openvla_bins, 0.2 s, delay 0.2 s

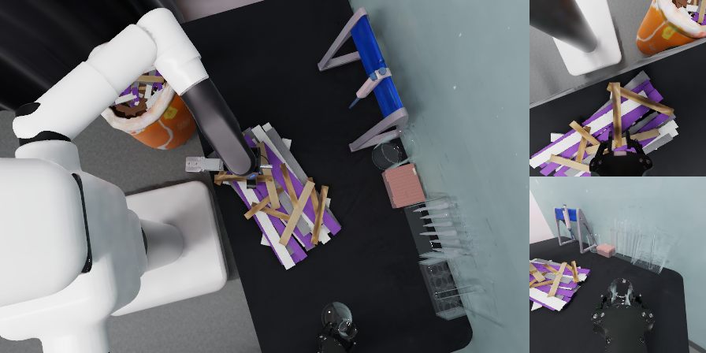R 202 385 965, 62 -69 38, 77 63 -10, 39. L -32 -1 1104, 6 14 99, 4 -99 14, 30. Camera 1154, 0 -16 -99

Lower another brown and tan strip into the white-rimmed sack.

128 128 128 128 128 128 0 128 129 129 128 128 128 110
